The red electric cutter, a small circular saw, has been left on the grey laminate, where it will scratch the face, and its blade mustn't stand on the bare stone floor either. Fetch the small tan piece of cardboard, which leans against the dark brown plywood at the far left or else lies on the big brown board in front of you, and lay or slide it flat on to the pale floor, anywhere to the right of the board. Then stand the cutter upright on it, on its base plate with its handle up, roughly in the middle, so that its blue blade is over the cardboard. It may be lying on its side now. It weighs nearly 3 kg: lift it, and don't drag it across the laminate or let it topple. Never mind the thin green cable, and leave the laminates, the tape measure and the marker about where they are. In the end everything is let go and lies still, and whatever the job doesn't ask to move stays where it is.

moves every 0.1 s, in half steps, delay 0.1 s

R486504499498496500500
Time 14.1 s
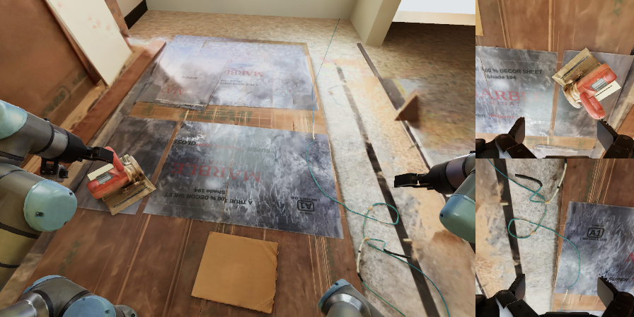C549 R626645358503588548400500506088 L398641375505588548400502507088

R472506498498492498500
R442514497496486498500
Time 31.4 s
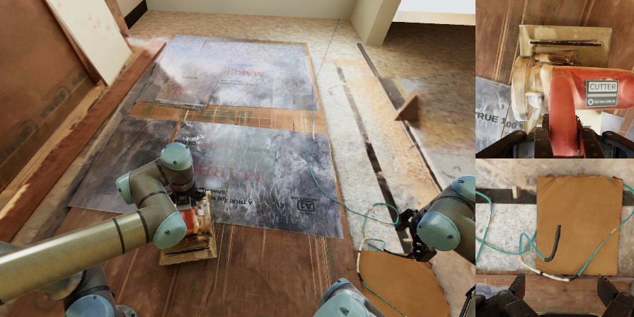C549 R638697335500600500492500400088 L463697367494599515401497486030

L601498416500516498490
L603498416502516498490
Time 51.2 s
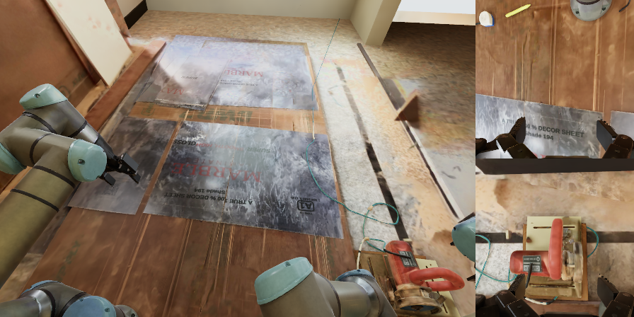C549 R655671312517599503490505401088 L418657364530595497405531507086

hold
hold
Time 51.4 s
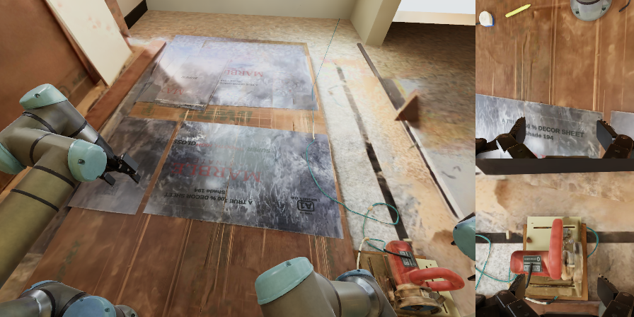C549 R655671312516599503490505401088 L418657364530595497405531507086

hold
hold
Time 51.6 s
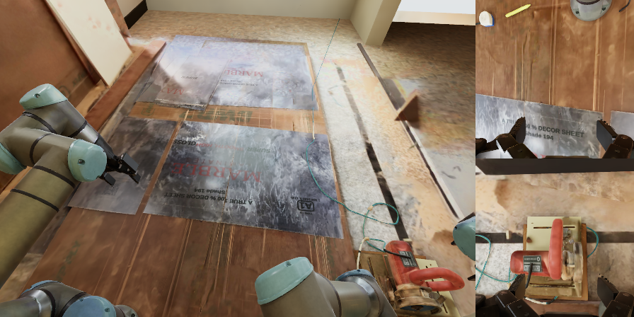C549 R655671312517599503490505401088 L418657364530595497405531507086

hold
hold
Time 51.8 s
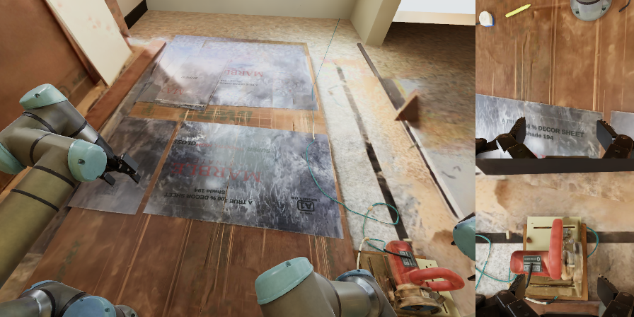C549 R655671312517599503490505401088 L418657364530595497405531507086

hold
hold
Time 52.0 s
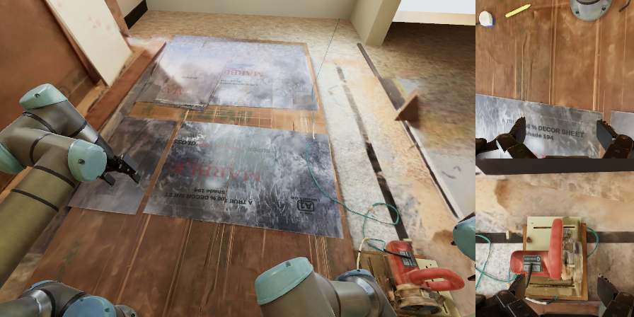C549 R655671312517599503490505401088 L418657364530595497405531507086

hold
hold
